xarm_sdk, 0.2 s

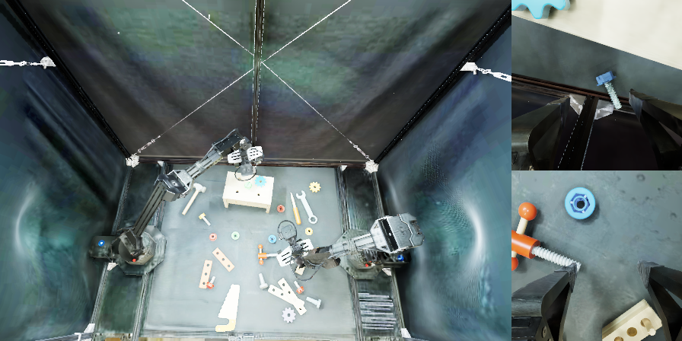R 8 -150 40, 34 22 -91, 48 -88 -4, 59. L 373 15 103, -5 -19 -98, -19 97 -18, 59. Camera -209 10 1240, 44 -2 -90, 1 -100 3
right.set_servo_cartesian([7.8, -150.3, 39.6, -177.6, -23.9, 27.5])
right.set_gripper_position(850)
left.set_servo_cartesian([372.7, 15.5, 102.6, -169.8, -4.7, -169.8])
left.set_gripper_position(840)

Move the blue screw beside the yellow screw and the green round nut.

right.set_servo_cartesian([7.7, -150.0, 39.6, -177.6, -24.0, 27.5])
left.set_servo_cartesian([373.5, 19.4, 88.6, -170.9, -5.9, -170.2])
left.set_gripper_position(850)
